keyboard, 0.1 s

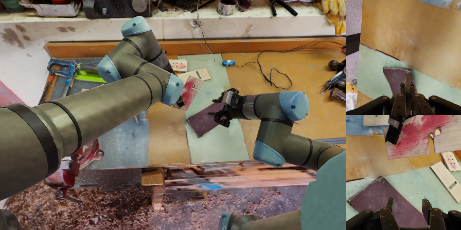R 170 652 396, -46 77 45, 30 -34 89, 48. L 39 630 404, 45 87 -23, -32 39 86, 7. Camera 742, 2 87 49, 100 -2 0

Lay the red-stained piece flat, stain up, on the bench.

R> a9 r9 w2 i2 q3 l3 L> a7 r7 w4 k3 e2 j2 x7
